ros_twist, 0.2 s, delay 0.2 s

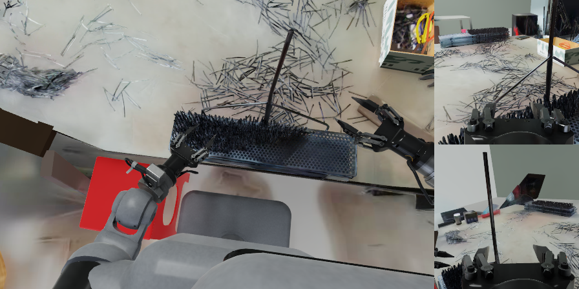R 405 -217 367, 55 82 -19, 81 -57 -11, 71. L 357 121 209, 81 -44 -38, -47 -88 1, 56. Camera 134 22 1039, 22 7 -97, 13 -99 -4

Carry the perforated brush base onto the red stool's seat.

right_twist: {linear: {x: 0.047, y: 0.060, z: 0.082}, angular: {x: 0.09, y: -0.09, z: 0.37}}
right_gripper: {position: 0.064}
left_twist: {linear: {x: 0.031, y: -0.096, z: -0.018}, angular: {x: -0.04, y: -0.09, z: -0.11}}
left_gripper: {position: 0.046}
